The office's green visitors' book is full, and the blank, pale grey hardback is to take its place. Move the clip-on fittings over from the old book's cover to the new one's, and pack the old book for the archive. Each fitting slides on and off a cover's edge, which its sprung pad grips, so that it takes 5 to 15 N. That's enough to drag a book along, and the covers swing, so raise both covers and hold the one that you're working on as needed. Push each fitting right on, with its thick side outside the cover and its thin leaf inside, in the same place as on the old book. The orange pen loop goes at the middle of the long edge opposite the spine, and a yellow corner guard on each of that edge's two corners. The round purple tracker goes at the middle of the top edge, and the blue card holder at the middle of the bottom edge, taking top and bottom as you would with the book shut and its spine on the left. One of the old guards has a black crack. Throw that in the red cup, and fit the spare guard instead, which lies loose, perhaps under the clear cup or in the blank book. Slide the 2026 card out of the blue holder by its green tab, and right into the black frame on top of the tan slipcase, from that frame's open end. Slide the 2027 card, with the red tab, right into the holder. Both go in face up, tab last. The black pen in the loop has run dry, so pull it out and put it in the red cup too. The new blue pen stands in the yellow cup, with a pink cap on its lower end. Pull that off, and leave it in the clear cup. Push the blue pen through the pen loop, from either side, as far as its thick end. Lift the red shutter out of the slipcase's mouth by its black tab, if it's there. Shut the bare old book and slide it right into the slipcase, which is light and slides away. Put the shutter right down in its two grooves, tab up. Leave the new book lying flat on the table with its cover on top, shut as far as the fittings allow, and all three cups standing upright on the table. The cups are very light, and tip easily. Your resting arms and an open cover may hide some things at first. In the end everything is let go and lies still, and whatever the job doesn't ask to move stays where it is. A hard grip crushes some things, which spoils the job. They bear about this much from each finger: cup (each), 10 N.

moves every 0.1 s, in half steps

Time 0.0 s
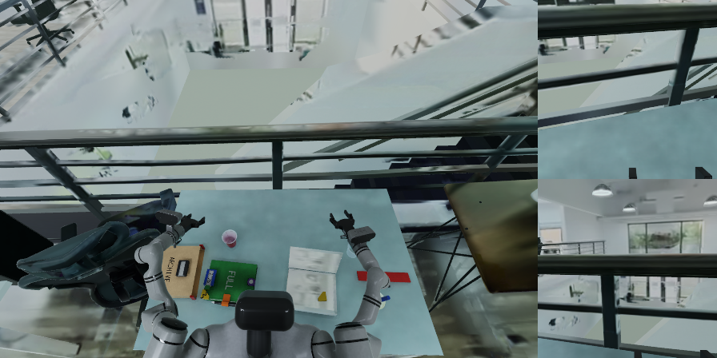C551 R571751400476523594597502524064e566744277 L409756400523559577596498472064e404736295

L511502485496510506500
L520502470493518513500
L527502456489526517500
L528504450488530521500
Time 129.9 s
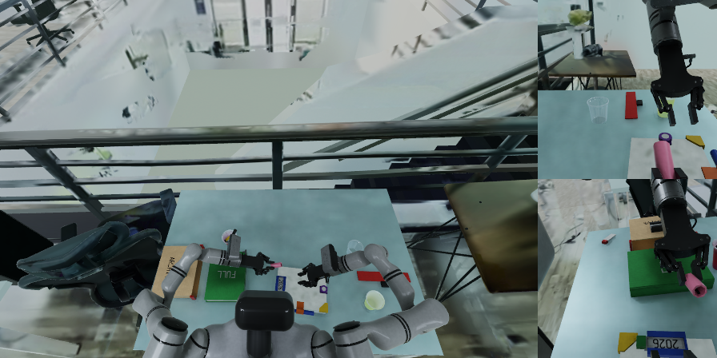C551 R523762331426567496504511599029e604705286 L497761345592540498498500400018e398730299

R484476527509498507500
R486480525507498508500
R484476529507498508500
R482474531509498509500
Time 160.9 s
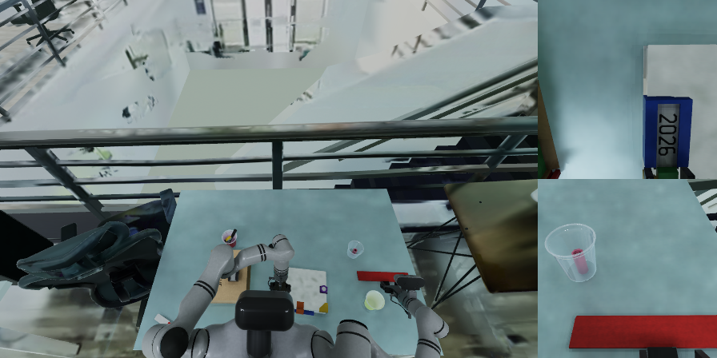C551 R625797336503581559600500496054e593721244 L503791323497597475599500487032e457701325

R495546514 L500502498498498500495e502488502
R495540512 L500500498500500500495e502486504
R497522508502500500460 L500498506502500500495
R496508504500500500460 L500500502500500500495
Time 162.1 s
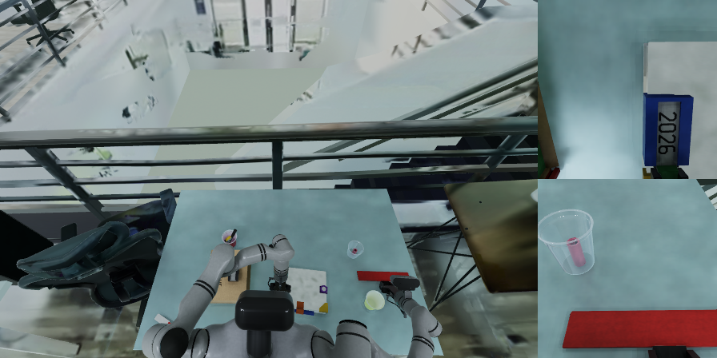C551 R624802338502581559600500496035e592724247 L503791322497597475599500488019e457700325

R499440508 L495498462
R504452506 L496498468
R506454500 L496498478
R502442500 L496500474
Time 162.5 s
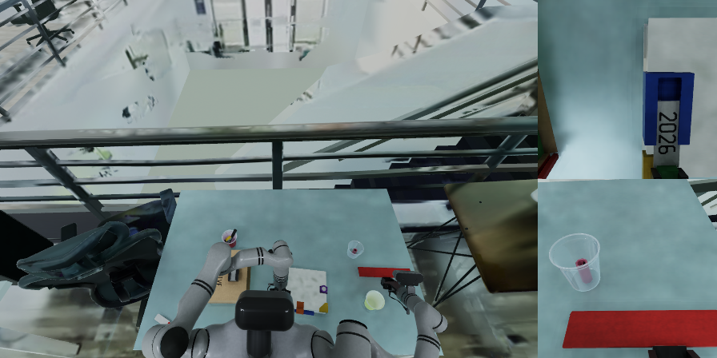C551 R623791339502581559600501496035e595719246 L503790316497597475599500487020e455700326

R505424508 L493500466
R502450504 L496498476
R488454505494504502490 L496498476
R472448506491510509490 L496498472e494488504
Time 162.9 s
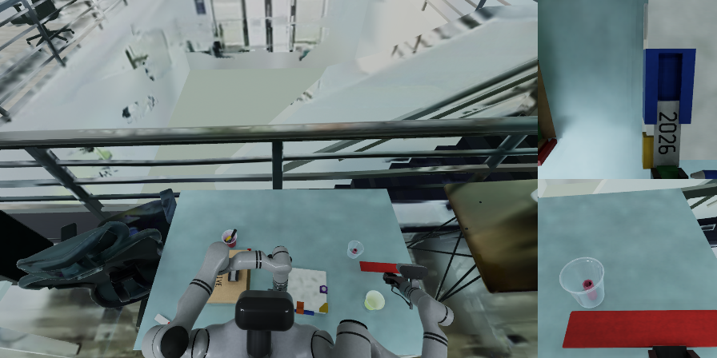C551 R621780341501582557600504492035e599713245 L502790311497597475599500488020e453700327

R469434514492508507490e523470518 L493498466e494488504
R483456509494504502490e513484515 L496498478
R469468512490506507490 L486488475
R449470512485514515490 L476476468
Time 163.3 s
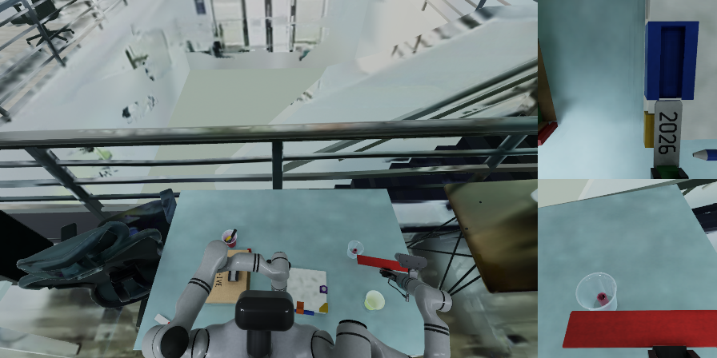C551 R616773342501585553599508485035e602709248 L501789306497597475599499488020e452699328

R439470519487512515490 L458462479
R445480514485510513490 L448454498
R459488509489508511490 L458462505
R453486514489510511490 L455472509500496500500
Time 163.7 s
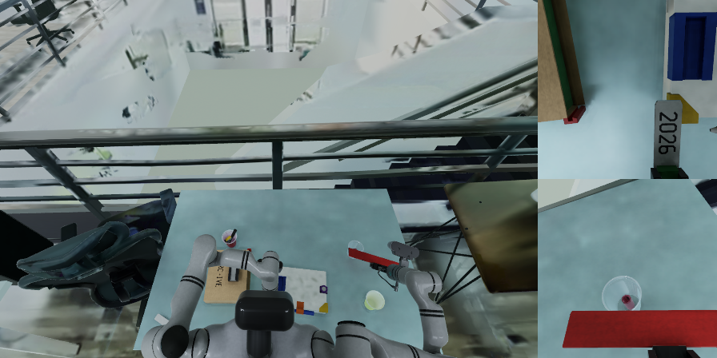C551 R605768345496589545595517475035e606705257 L493782304497597475599500487020e444694331

R441488512485514515490 L443476514
R431482519485514517490 L434486525500494502500
R431482517483516519490 L436494527500492500500
R429484515483514519490 L434500527500494500500
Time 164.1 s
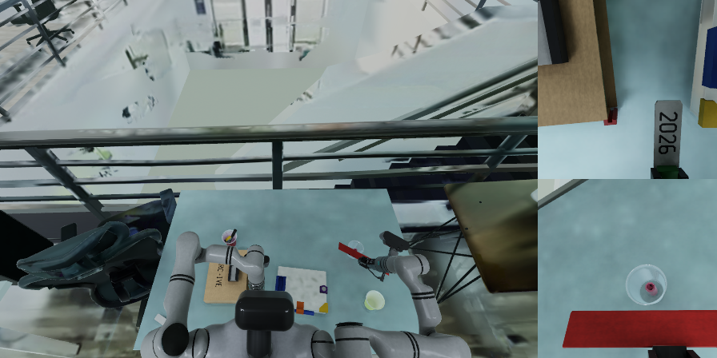C551 R591765348488593534587526458035e607703270 L480779308498597475600499490020e430692333

R429484515483514519490 L432502529500494502500
R429486513483516519490 L457500519
R429486513485516517490 L480500505
R427488510483516519490 L472500506500498500500
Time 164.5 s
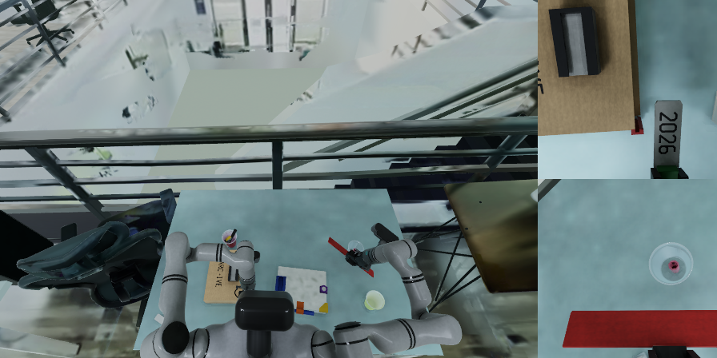C551 R577763350479595524576531444035e606702282 L472779312498597476600500493020e422691332

R426490508483516519490 L453500516
R426492508483514519490 L446502522500494500500
R424494506484514521490 L449502520500494500500e449506486
R424494506484516521490 L455500517
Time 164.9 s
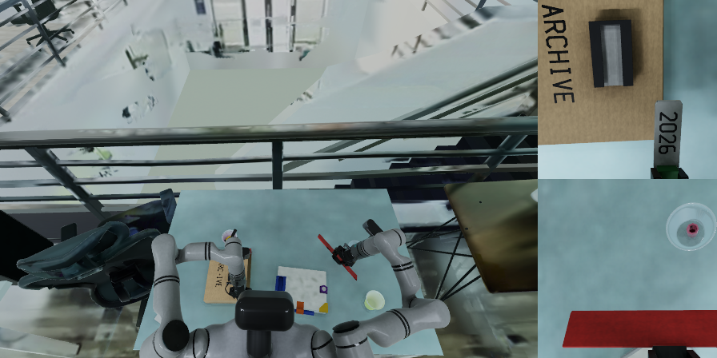C551 R562762351468593516564534430035e603703291 L463779317499597476600500495020e412691330

R424496504483516519490 L461500515500496500500
R424498502485516519490 L465500513
R422498500485516519490 L469500510500496500500
R424500498483514519490 L473500510
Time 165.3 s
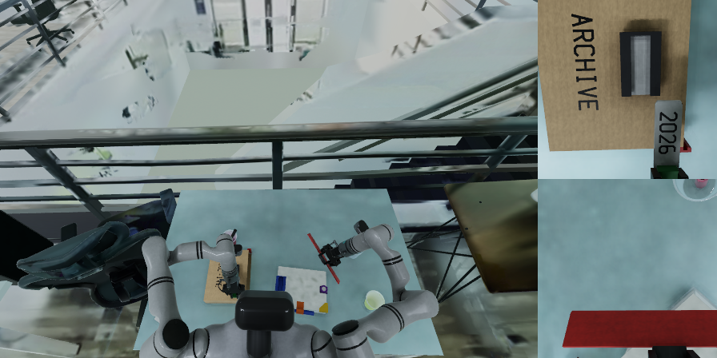C551 R547761351458590510549532419035e598706297 L456779320499597477600500497020e406691328

R424500498484514521490 L475500508
R424500498486516521490e473532518 L482504505
R423502496485516519490 L488508503
R423504494485514519490 L492510503498498500500
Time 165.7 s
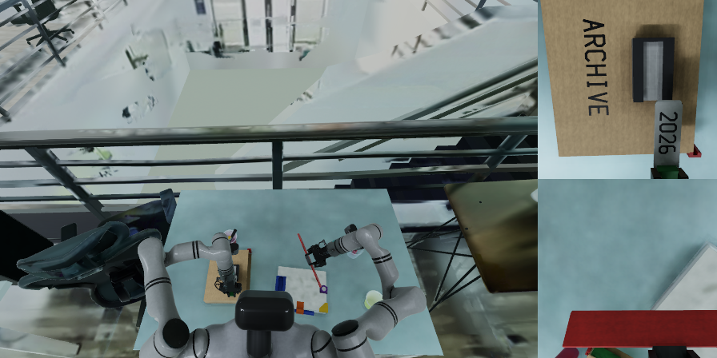C551 R533762351447585506534528410035e594711300 L453780321500597477600500497020e404691327

R423504494485514519490 L490510501
R425504494485516519490 L492510499
R423502494485516519490 L492510499
R425504494483516519490 L492510499
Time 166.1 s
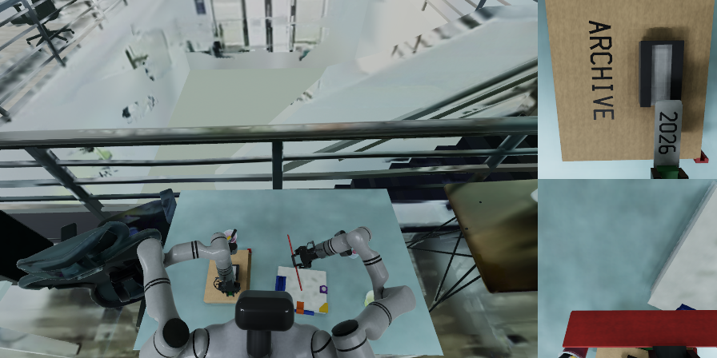C551 R520762350438578505521522405035e590717301 L452782322500597476600500498020e403692326

R427506491485514519490 L494510498500498500500
R456504495491508513490 L496506498
R462502495493508511490 L498502496
R460502497491510511490 L498500494
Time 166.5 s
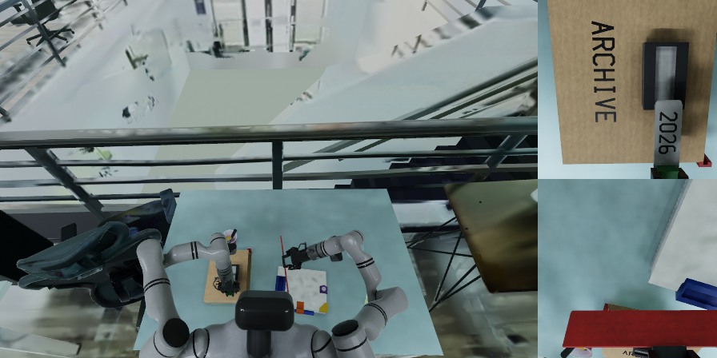C551 R508763349430572504510515402035e586722301 L451783322500597477600500499020e402692326

R458502495491508511490 L498500494
R472502498494506506490 L498500496
R478502498496506506490
R480504498494506506490
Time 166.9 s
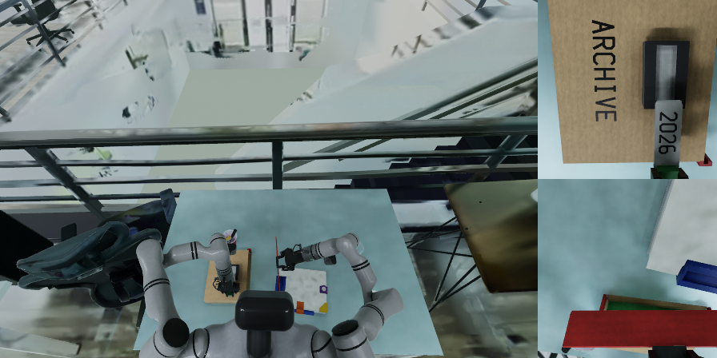C551 R502763348427568504504511401035e583725300 L451783322500597477600500499020e402692326

R480504498494504506490
R482502499496504504490
R484502499496504504490
R486502497496504504490
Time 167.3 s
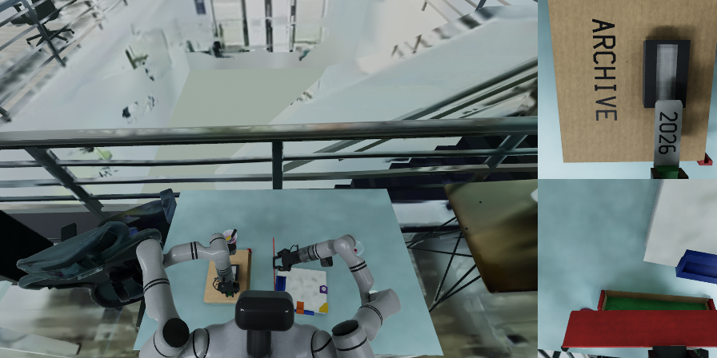C551 R498763348425566504501508400035e582726300 L451783322500597476600500499020e402692326

R486502497496504504490
R488502499
R494500500
hold
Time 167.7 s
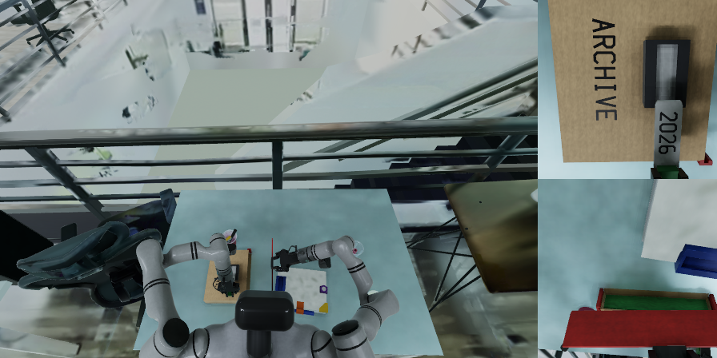C551 R497764348424565504500507400035e581727300 L451783322500597476600500499020e402693326

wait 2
L502514498498500500500
L502528496496502500500
L504526498
L504518500
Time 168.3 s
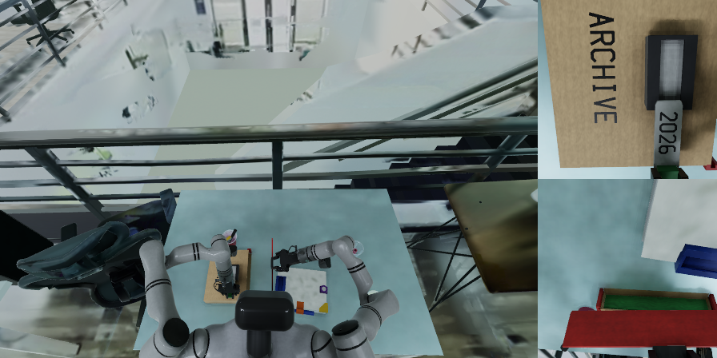C551 R497764348424565504500507400035e581727300 L451787321499597475600500498020e403695326

L503510492
L503506484
L502502478
L500500480
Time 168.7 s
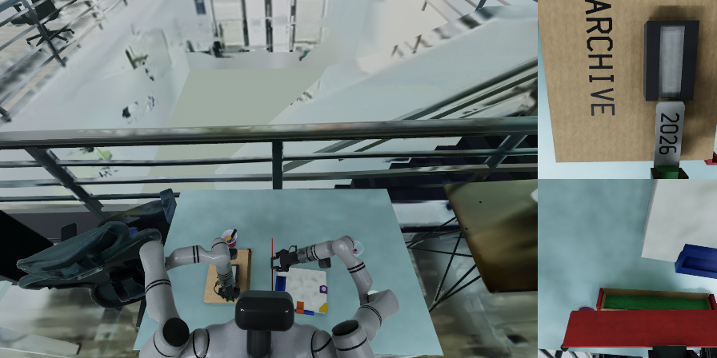C551 R497764348424565504500507400035e581727300 L451788318500597474600500498020e403696325

L499508490
L500516500
L503512510
L503504516
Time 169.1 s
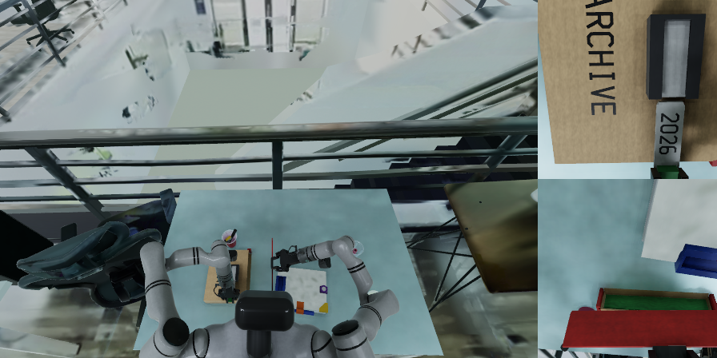C551 R497764348424565504500507400035e581727300 L451790318499597474600500498020e403697325

L503500520
L504498522
L507498534
L507498540
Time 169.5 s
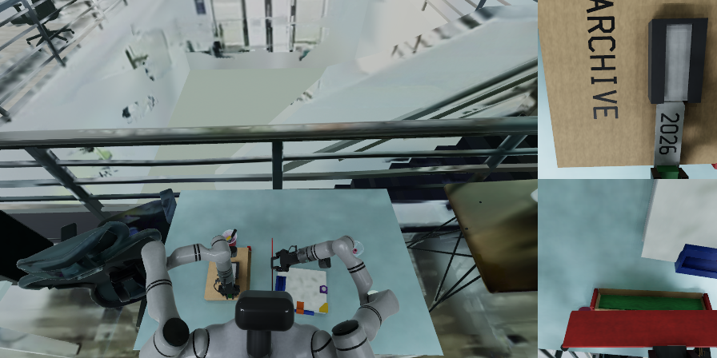C551 R497764348424565504500507400035e581727300 L451790322499597474600500498020e404697326

L507498542
L505498540
L506500526
L506500522
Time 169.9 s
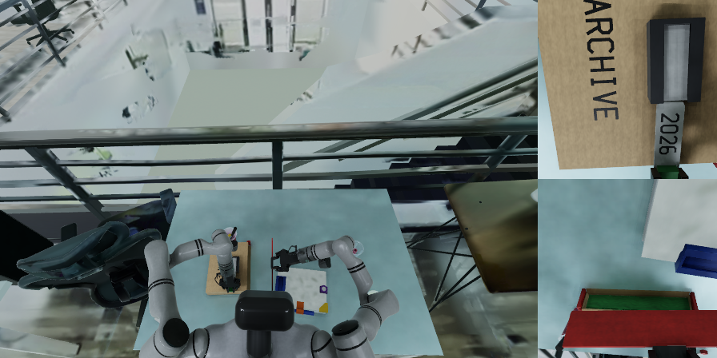C551 R497764348424565504500507400035e581727300 L451790328499597474600500498020e406696327

L506498524
L506498528
L505498516
L505498512
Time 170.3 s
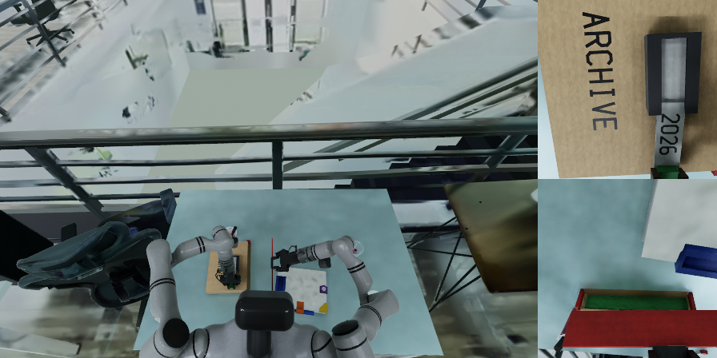C551 R497764348424565504500507400035e581727300 L451790332500597474600500498020e408696327

L505498516
L505498518
L505498514
L505500512
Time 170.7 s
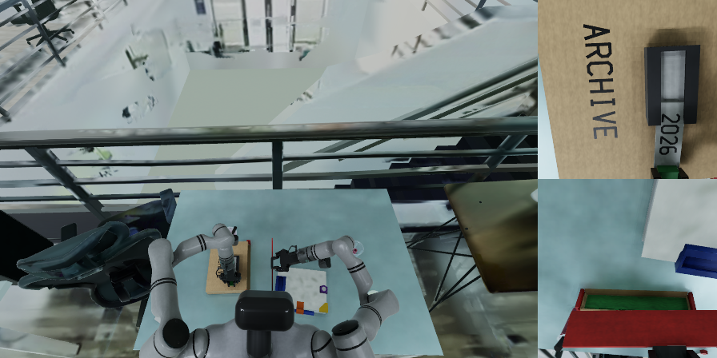C551 R497764348424565504500507400035e581727300 L451790334499597474600500498020e409697328

L505500512e508510501
L505498510
L504500504
hold
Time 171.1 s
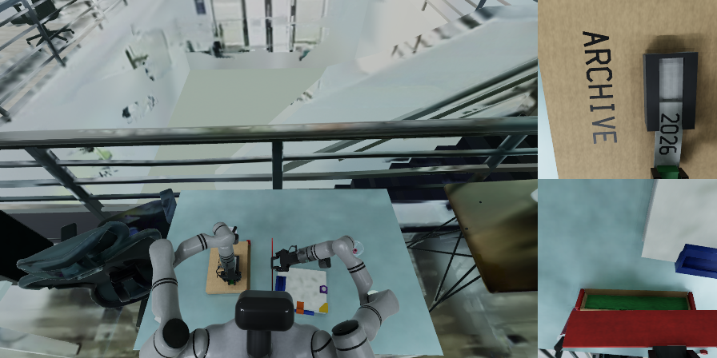C551 R497764348424565504500507400035e580727300 L451790335499597475600500498020e409697328

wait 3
R481504509 L504498500498498500500
R461508519 L504498500
R447512522500496500490 L504498500498496498500
R446512522 L504496500496494498500
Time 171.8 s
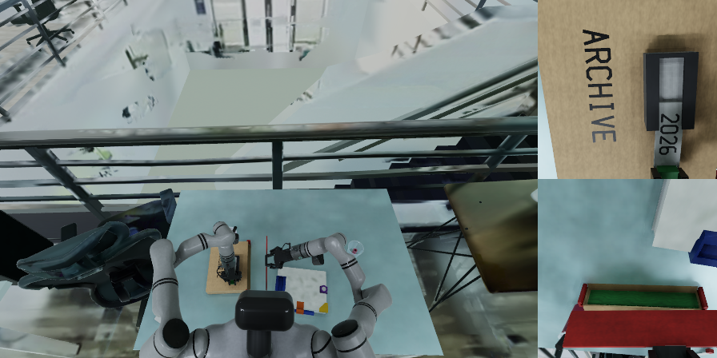C551 R489765352424565504501507400035e576727304 L452789335500596473600500500020e410698328

R444512524 L504496500496494498500
R444512524500496502490 L502498498496494500500
R444512522
R447512520
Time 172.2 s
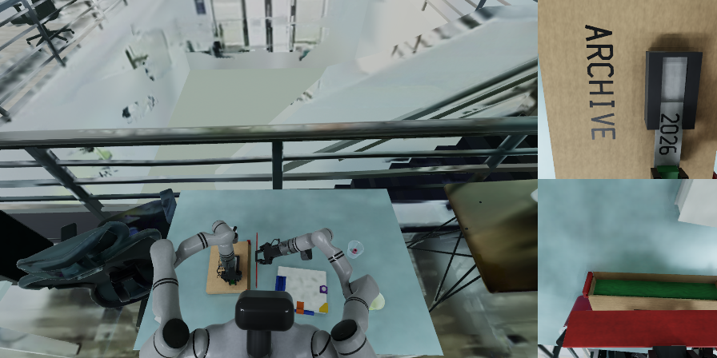C551 R478767357423564503502507400035e567727310 L452789335502596471600499503020e410698328

R467508513
R475512508
R476518506500498498490
R476518504
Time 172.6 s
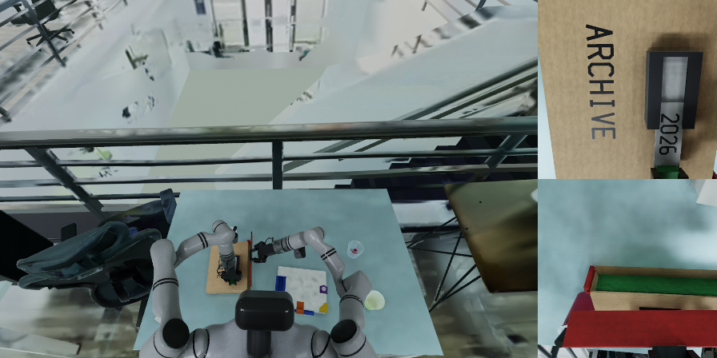C551 R473770359423564502503507400035e563726313 L452789335501596471600499503020e410698328

R482514503
R488514501
R492516499
R492516499
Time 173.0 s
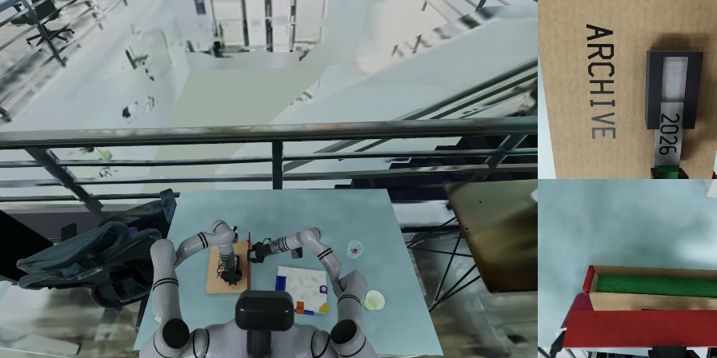C551 R470772360423564502503507400035e560727313 L452789335501596471600500503020e410698328

R492516499
R492514499
R496512498
R498506498
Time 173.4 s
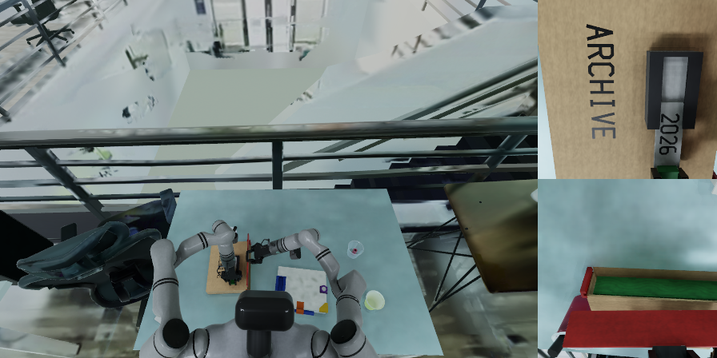C551 R469774360423564502503507400035e559727313 L452789335501596471600500503020e410698328

hold
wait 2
R502514498
R504524500502498496490
R504532500
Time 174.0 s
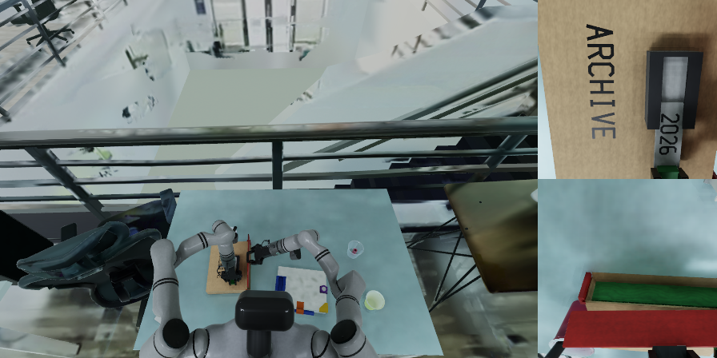C551 R469778360424565502504507400035e558728313 L452789335501596471600500503020e410698328

R500530500
R496518496
R494506494
R494502496
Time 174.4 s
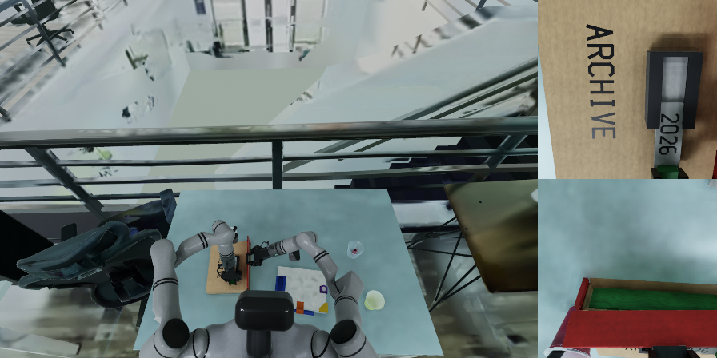C551 R468780359425566502504508400035e557728312 L452789335501596471600500503020e410698328

R494502496
R495502492e510496501
R499502490e514496501
R503500492
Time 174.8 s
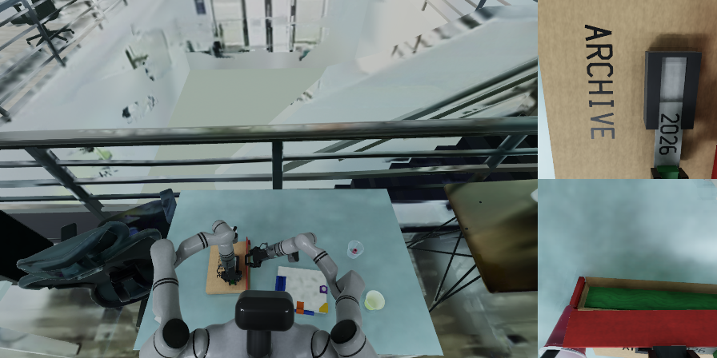C551 R467781358425566502504508400035e558728312 L452789335501596471600500503020e410698328

R503500492
R504508496496502500490
R504514500
R502518500494500498490
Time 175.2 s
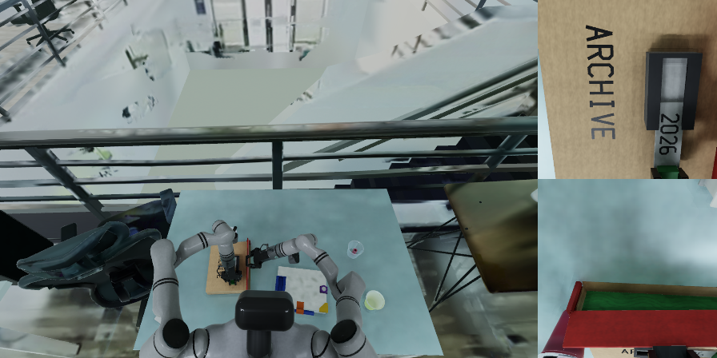C551 R468783357425566501503506400035e558729312 L452789335501596471600500503020e410698328

R500518502494500498490
R500520502494500500490
R500522502
R500518500496500500490e495492510
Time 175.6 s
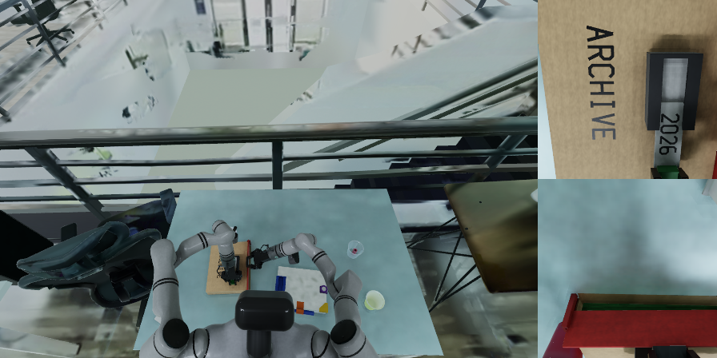C551 R468787357425566499504502400035e556728313 L452789335501596471600500503020e410698328

R498514500e497490510
R500512502496500500490
R502514502
R500510500
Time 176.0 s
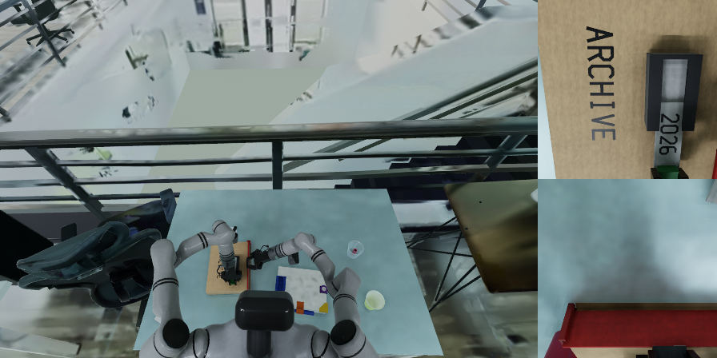C551 R468789358425566498504500400035e555727314 L452789335501596471600500503020e410698328

R500510500
R500510502
R500506502
hold
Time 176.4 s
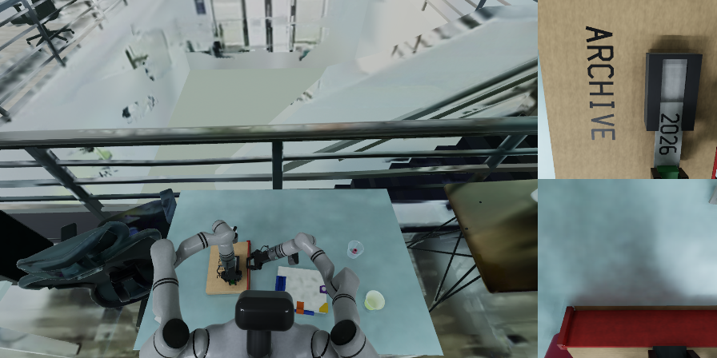C551 R468791358424565497504500400035e554727314 L452789335501596471600500503020e410698328

hold
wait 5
R502504496 L501500508
R504502494 L501500516
R503504490 L500500520
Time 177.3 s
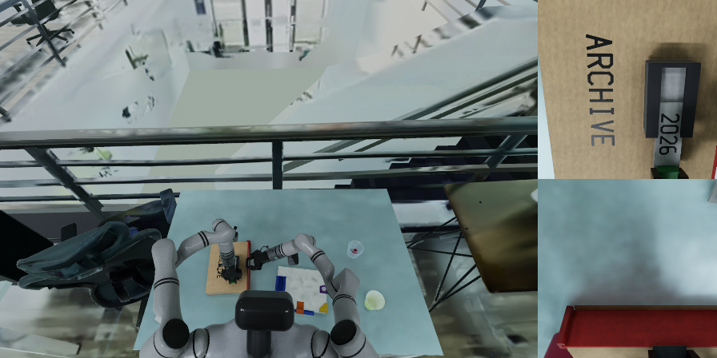C551 R468791357424565498503500400035e555728314 L452789337501596471600500503020e412698329

R503504490 L501498518
R503504488 L501498518
R503504488 L501500516
R503504490 L503500510
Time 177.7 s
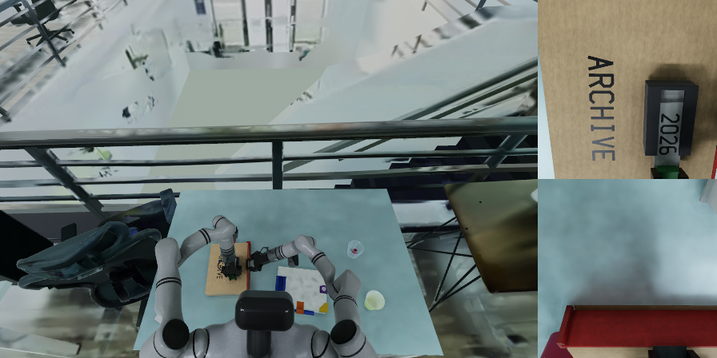C551 R468791356424565498503501400035e556729313 L452789340501596471600500503020e414698329

R504504494e508492505 L503500510
R504504494e509490507 L503500512
R504504496 L503500514
R504504496 L503500512
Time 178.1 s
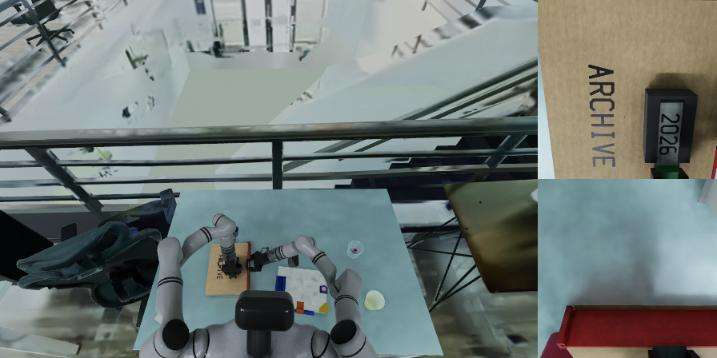C551 R468791356424565498503500400035e557728313 L452789343501596471600500503020e416698330

R504504496 L503500508
R504502496 L502500504
R502502496
R502502496
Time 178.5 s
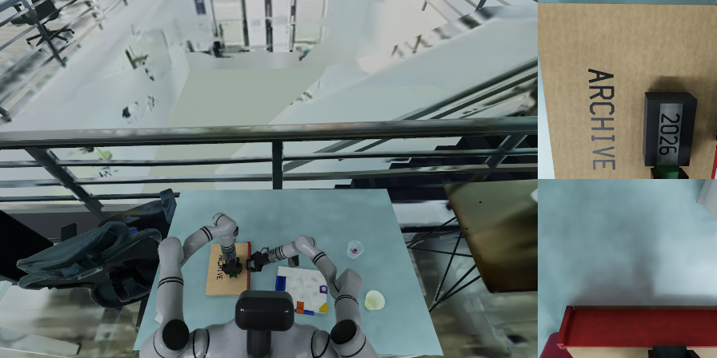C551 R468791356424565498503500400035e557728313 L452789343501596471600500503020e416698330

hold
hold
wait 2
R502502498500500498517 L500500502500500500514
R502502498500500498517 L500500502500500500514
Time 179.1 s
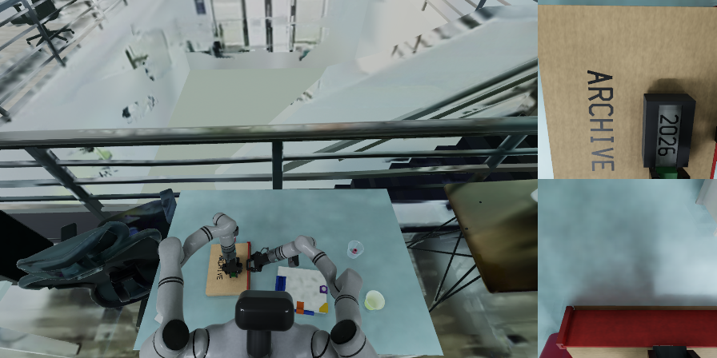C551 R468791355425566497504500400042e557728313 L452789343502596471600499503027e416698330

R502502498500500500515 L498500500500502500510
R496496504
R498496504
R498498504
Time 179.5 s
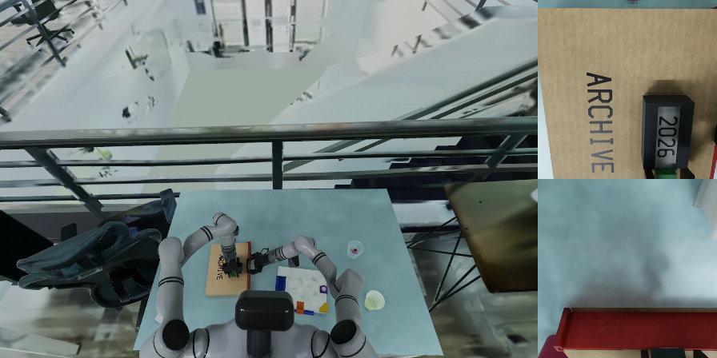C551 R468791355425566498504500400050e558728313 L452789344502596471600499503033e416697330

hold
R518484501 L492470495
R534466501 L485442493
R546464503510494499500 L469434494504508498500
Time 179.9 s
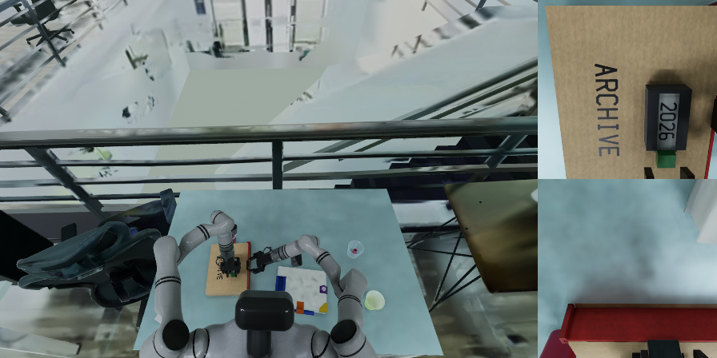C551 R472787355425566498505502400050e562727313 L450782342501596471600499501033e413694329

R542464503520490500500 L459438491506518494500
R532476500516492499500 L463458491504516494500
R522484500520490499500 L463480489506520494500
R514486497530486500500 L459490483507530489500
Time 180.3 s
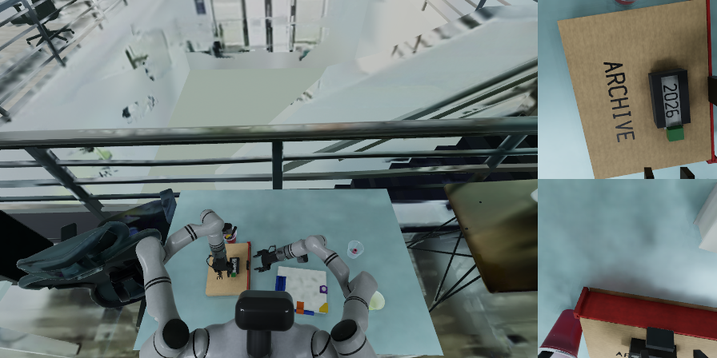C551 R477782355425566500511514402050e568726311 L445775340502596474599495487033e404689327

R514488495534484501500 L452496482507534489500
R514490495534484499500 L451500484507532489500
R512488497534484499500 L455502483507534487500
R510488495536484499500 L453504484509534489500
